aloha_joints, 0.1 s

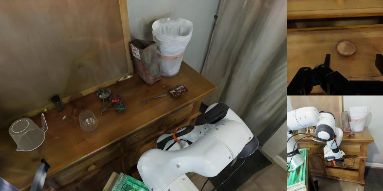R joints -29 80 24 -122 -15 204 -67, 451 130 -329, 23 43 -87, -83 56 6, 76. Camera -198 -13 860, 62 30 -73, 42 -91 -1
[-0.513, 1.397, 0.411, -2.124, -0.254, 3.567, -1.161, 0.87]

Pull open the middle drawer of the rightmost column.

[-0.448, 1.489, 0.376, -1.998, -0.228, 3.546, -1.171, 0.86]
